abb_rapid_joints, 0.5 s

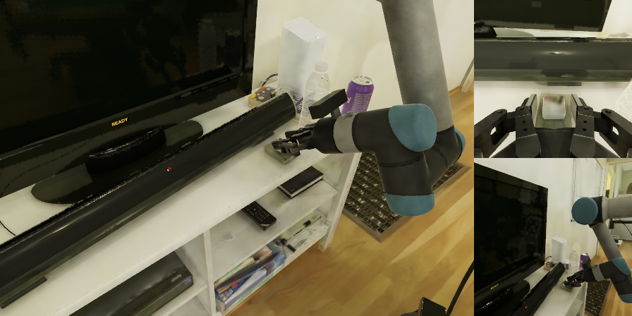R joints -180 8 113 -269 -86 -2, 478 151 344, 84 7 -53, 8 -100 0, 43. Camera 123 615 768, 57 -51 -64, -66 -75 1
MoveAbsJ [-179.8,8.0,113.3,-269.0,-86.3,-2.3], vmax, fine, tool0;
g_MoveTo 43.3;

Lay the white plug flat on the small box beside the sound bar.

MoveAbsJ [-180.2,-2.9,129.9,-262.3,-86.5,-3.3], vmax, fine, tool0;
g_MoveTo 47.5;
